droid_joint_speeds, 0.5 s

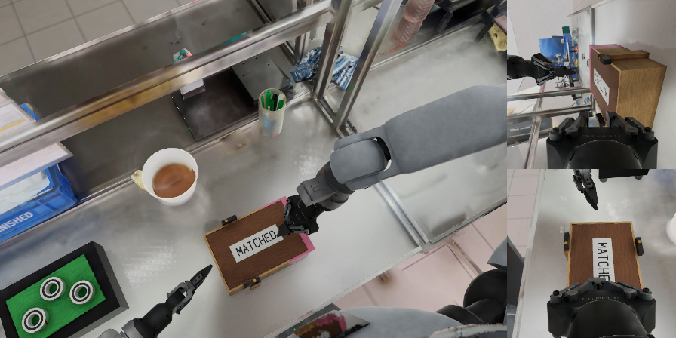R joints 46 43 -109 126 65 -24 -18, 286 -54 148, -3 50 -87, 100 4 -1, 0. L joints 110 -24 -23 -111 71 -26 -31, 284 129 127, 37 -90 -22, -1 23 -97, 27. Camera 129 85 988, 37 -17 -91, -42 -91 0

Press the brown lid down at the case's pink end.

[0.10, -0.10, -0.08, -0.05, -0.09, 0.06, -0.16, 1.00, -0.01, 0.05, 0.04, 0.00, -0.03, 0.04, -0.01, 0.74]
